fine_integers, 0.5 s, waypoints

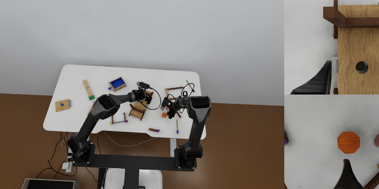R 307 -231 90, 8 19 -98, 93 -38 0, 48. L 397 -26 110, 32 -11 -94, -34 -94 -1, 99. Camera -146 -27 1200, 47 0 -89, 5 -100 2
30722,-23056,8976,-25044,-16847,-2597,4848,39749,-2635,10991,29975,-5298,5242,9949

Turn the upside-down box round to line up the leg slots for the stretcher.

35236,-30444,14395,-27489,-8452,-5576,4944,41636,-3547,5668,29879,-5105,5320,9980
